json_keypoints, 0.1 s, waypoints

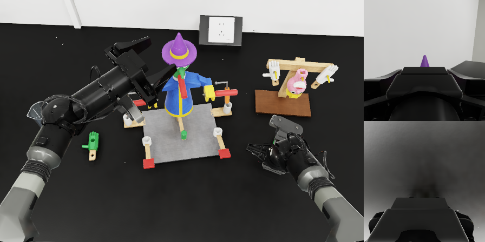R 457 -277 17, 26 -17 -95, 43 90 -4, 37. L 564 28 330, 58 -81 12, -81 -58 1, 84. Camera 135 -4 824, 49 -2 -87, -3 -100 1
{"right": {"points": [426.3, -256.9, 130.9, 444.9, -302.7, 17.9, 469.3, -251.4, 15.5]}, "left": {"points": [494.3, 124.4, 316.1, 521.6, -2.7, 330.9, 606.3, 58.1, 329.9]}}

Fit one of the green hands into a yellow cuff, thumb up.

{"right": {"points": [426.7, -257.1, 132.3, 446.9, -299.8, 19.1, 469.0, -253.7, 17.2]}, "left": {"points": [494.8, 124.8, 316.3, 520.9, -3.0, 330.6, 607.0, 58.4, 330.4]}}
